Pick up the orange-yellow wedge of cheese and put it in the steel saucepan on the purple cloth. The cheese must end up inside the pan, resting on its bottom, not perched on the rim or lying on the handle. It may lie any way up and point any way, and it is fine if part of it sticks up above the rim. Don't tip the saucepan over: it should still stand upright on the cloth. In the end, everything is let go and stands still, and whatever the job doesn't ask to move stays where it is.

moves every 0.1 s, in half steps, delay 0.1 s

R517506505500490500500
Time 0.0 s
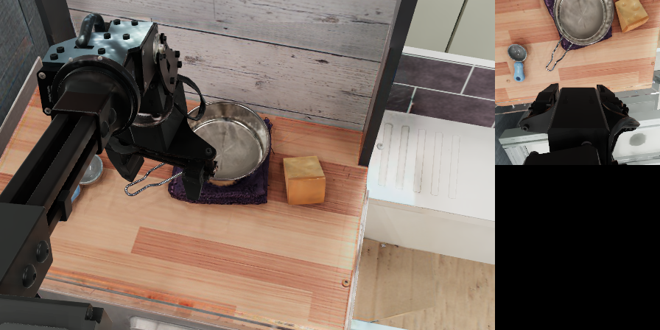C558 R485622321502600499406503533051

R537508517504482501500
R558514523501484502500
R572520526502488501500
R573520529504492501500
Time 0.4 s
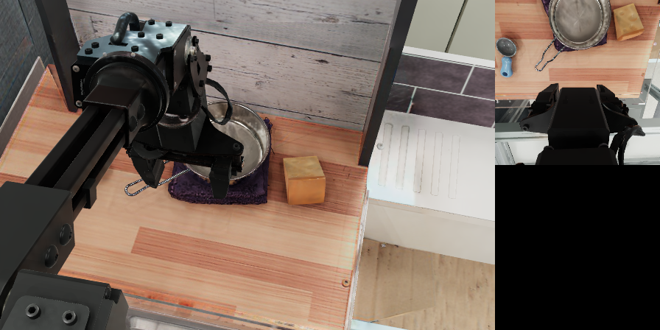C558 R492624322503600496402503520051

R571522528503492503500
R575522529503492503500
R575524527504492501500
R570528526504492501500
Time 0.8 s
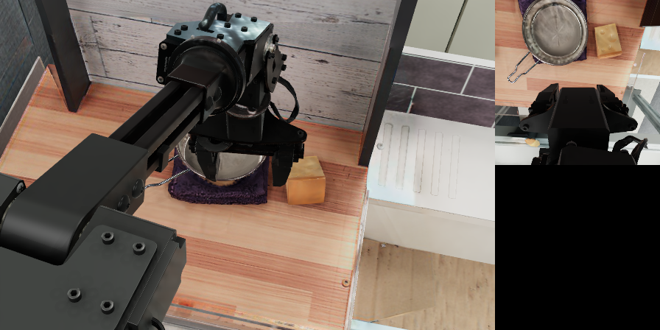C558 R505628327501600496401502510051

R556530522504490501500
R547528519504492501500
R534520514504496501500
R524520511506494500500
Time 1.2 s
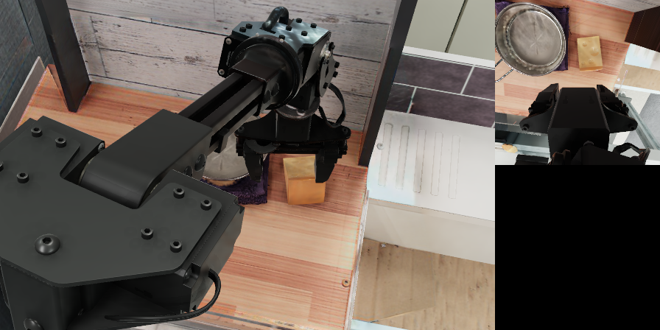C558 R514633330500600495400500502051

R520520512506492500500
R518520511504494501500
R516518509504494501500
R514516510504496499500
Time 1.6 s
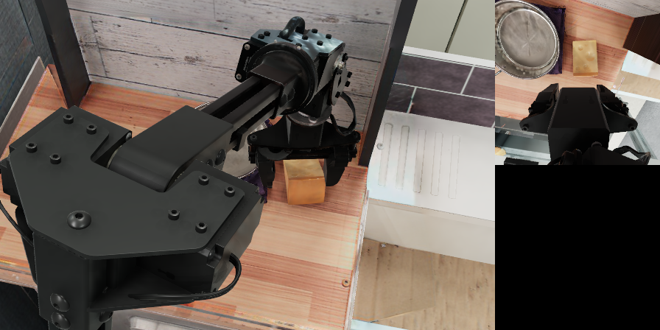C558 R516636331499600495400499496051

R512508510
R510510509504498499500
R510512509506496500500
R510514507
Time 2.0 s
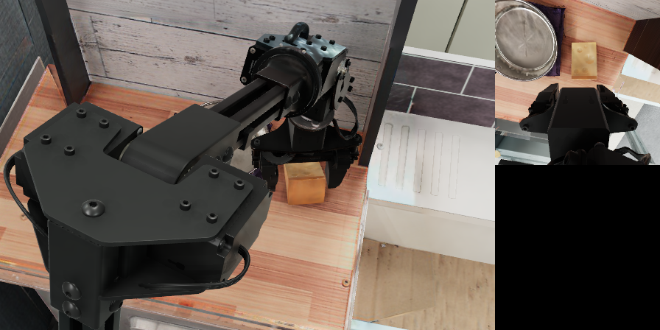C558 R517638331499600495400499493051

R509508505
R509504505
R507502506
R507502506
R507502506
R507502506
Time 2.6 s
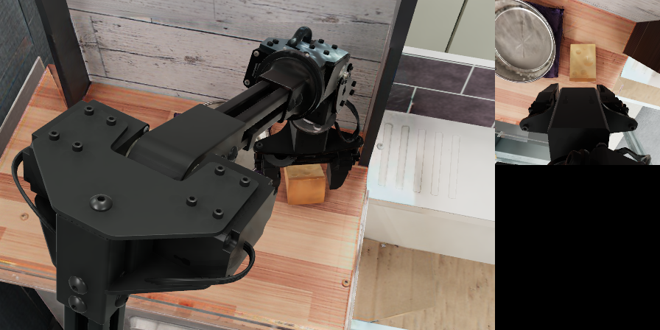C558 R517639331499600496400499492051

R505502504
hold
hold
hold
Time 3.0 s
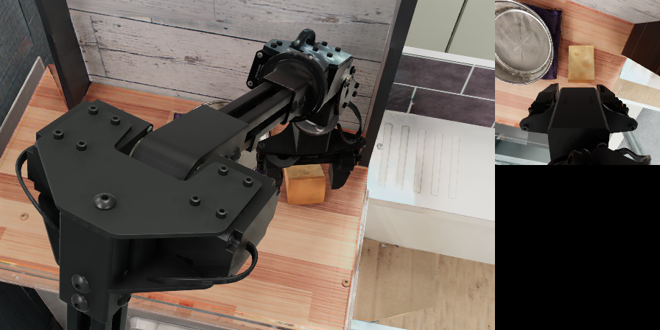C558 R518640332499600497400499493051

R505510504
R509516505
R508514502
R504512501
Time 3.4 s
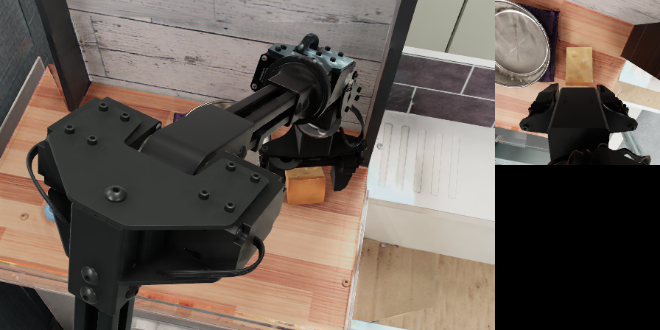C558 R519642332499600497400499493051

R503512503
R503514503
R501512502
R502510501
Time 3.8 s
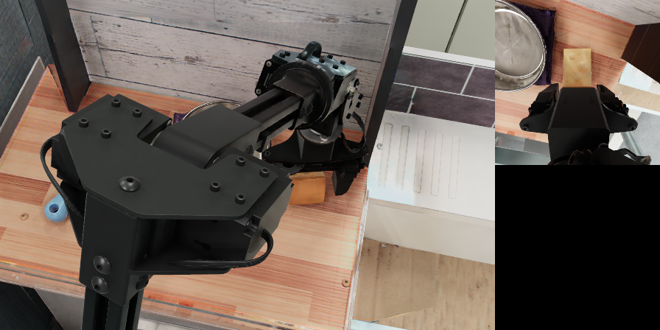C558 R519645332499600497400499493051

R502510501
R502506501
hold
R499500502500500500475
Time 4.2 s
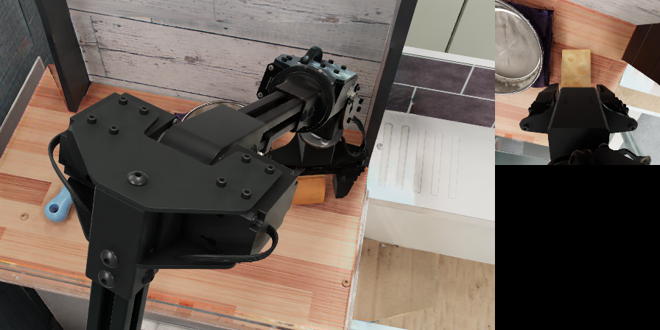C558 R519646332499600498400499493051

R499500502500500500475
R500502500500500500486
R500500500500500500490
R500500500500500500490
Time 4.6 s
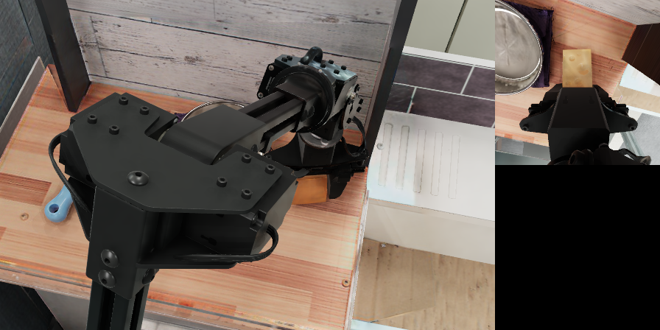C558 R519646333499600498400499493038

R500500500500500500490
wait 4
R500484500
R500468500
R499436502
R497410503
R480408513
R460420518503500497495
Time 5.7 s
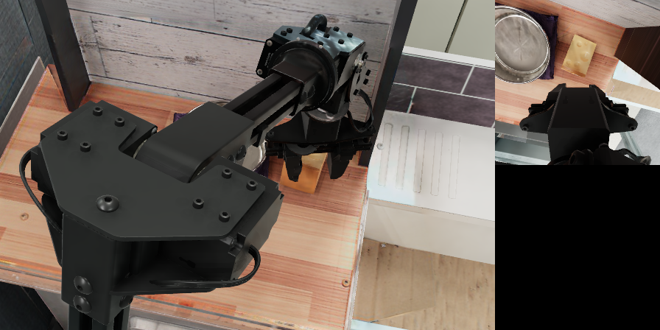C558 R520633333499600499400499494028

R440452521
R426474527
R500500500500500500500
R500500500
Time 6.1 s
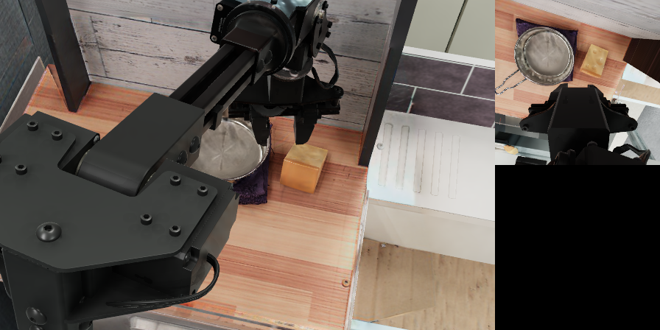C558 R511627337499600500400499494027

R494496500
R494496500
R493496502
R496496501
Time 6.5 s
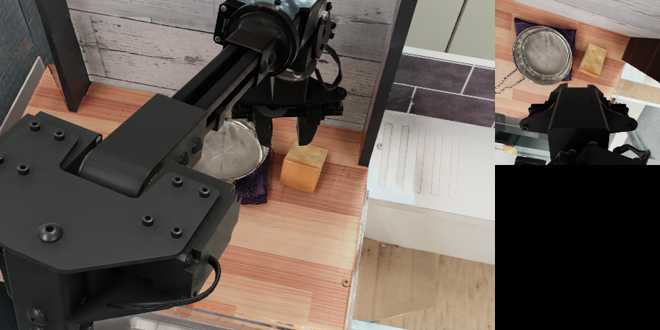C558 R512627337499600500400499496027

R496498501
R507506506500512500525
R520514510500524500525
R530528511498524499514
R529536506496522499500
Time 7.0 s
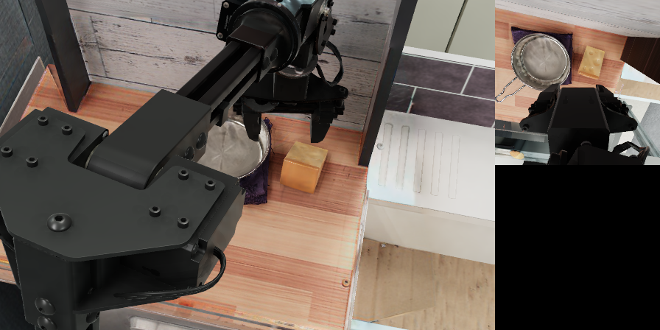C558 R512628338499600500400499505050

R528532504498518499500
R522520502499512498500
R517518499499514498500
R515518500501514498500
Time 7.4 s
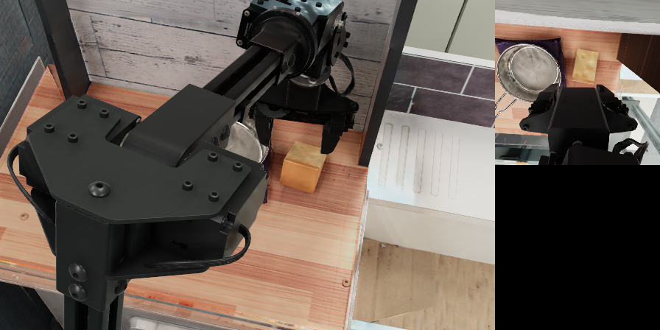C558 R516633339498600498401499517050

R513518499498512499500
R511518497498512499500
R511516499499512498500
R511516499499512498500
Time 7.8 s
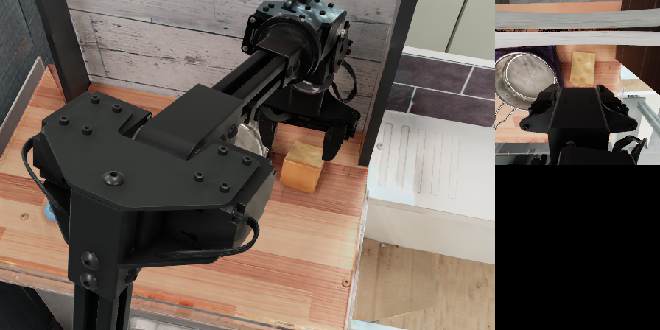C558 R516636340498600498403499525050

R509518496499514498500
R509512496501510498500
R507506496
R507504498
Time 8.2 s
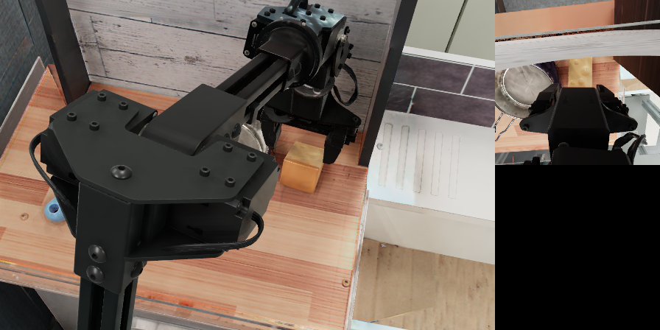C558 R517638341499600499405500531050

R507502498
R505504495
R505502497
R503502497
hold
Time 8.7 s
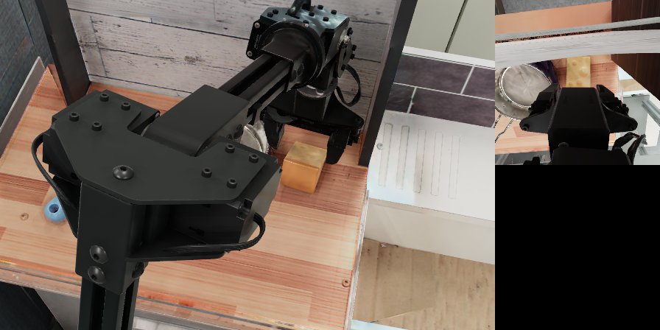C558 R518638340500600499405500532050

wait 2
R505508497
R507516496
R507524491
R502528492
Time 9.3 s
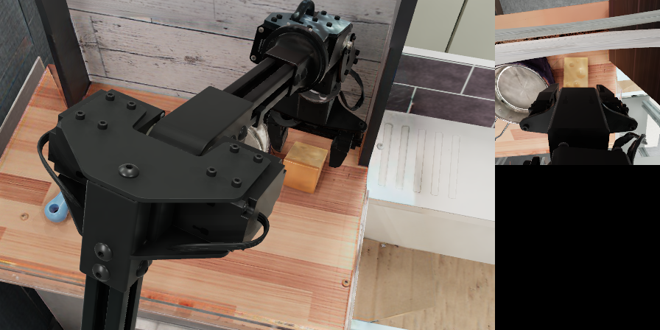C558 R519640340500600500406500533050

R504524495
R505522495
R505516497
R505518495
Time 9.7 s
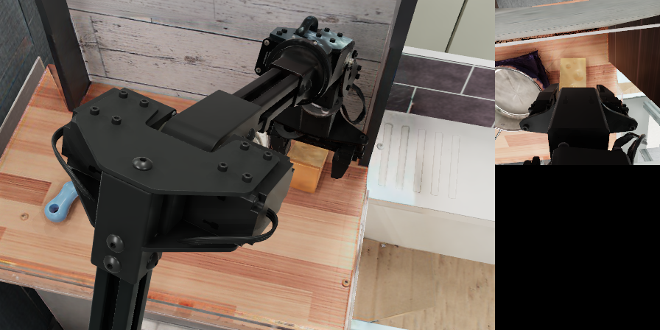C558 R520643340500600500406500534051

R505522495
R504524495
R502526492
R502528492
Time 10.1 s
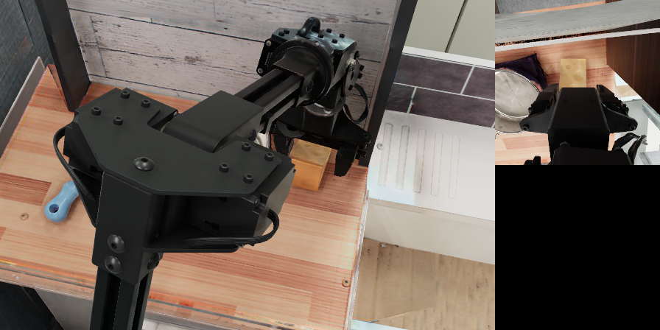C558 R521643340501600502406501533051

R500528492495498503500
R499526487493498504500
R501504498498498501475
R499496502500498500475
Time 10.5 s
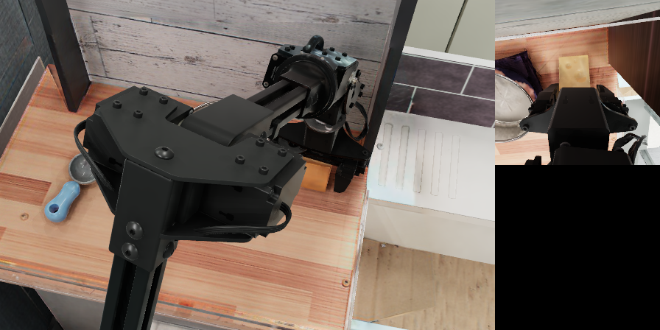C558 R521649338500600498406500534040

R499496502500498500487
R500498500500498500489
R500498500500498500489
R498498499500500500489
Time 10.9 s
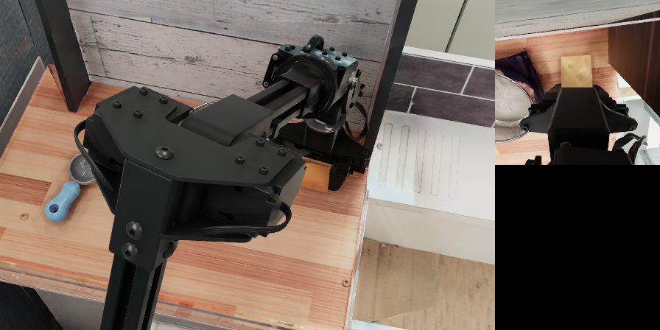C558 R521649338500600498406500533038

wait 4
R500482500
R500466500
R497436503
R495414503
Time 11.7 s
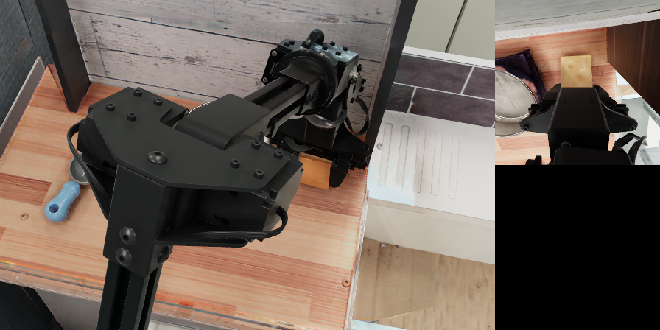C558 R521645338499600498406500533038

R474414511
R453428514
R434456515
R420478519
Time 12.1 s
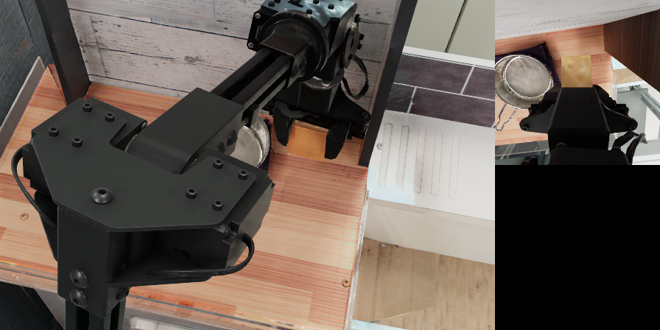C558 R517631339500600499406500535038

R430490514
R440502508
R446506508
R452506507
